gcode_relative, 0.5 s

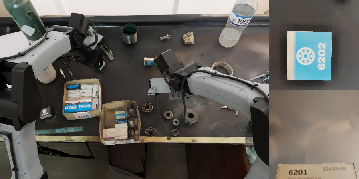R 381 -139 56, 47 -15 -87, 88 10 46, 35. L 493 198 63, 32 -14 -94, -41 -91 0, 60. Camera -3 0 708, 49 3 -87, 2 -100 -3

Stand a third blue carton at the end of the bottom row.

T1 G91 G1 X10.9 Y0.5 Z-5.2 A13.4 B-11.3 C-11.7 S30.7
T2 G91 G1 X0.0 Y0.0 Z0.0 A0.0 B0.0 C0.0 S59.6
